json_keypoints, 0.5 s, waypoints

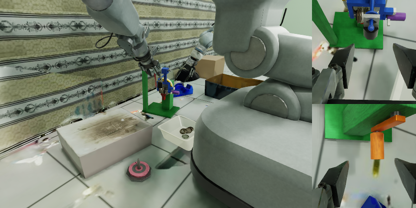R 443 -251 178, 29 48 -83, 83 31 47, 56. L 365 56 281, 24 -67 -70, -94 -35 1, 45. Camera -261 684 518, 64 -65 -40, -71 -70 0
{"right": {"points": [408.4, -308.4, 277.8, 412.0, -262.9, 160.5, 474.9, -239.8, 195.9]}, "left": {"points": [335.5, 136.1, 365.8, 334.3, 44.7, 281.5, 395.2, 67.5, 281.0]}}

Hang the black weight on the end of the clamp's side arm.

{"right": {"points": [410.7, -307.4, 280.0, 414.5, -261.9, 162.7, 477.7, -238.8, 198.4]}, "left": {"points": [335.6, 135.8, 366.2, 334.0, 44.7, 281.4, 395.7, 67.9, 281.0]}}
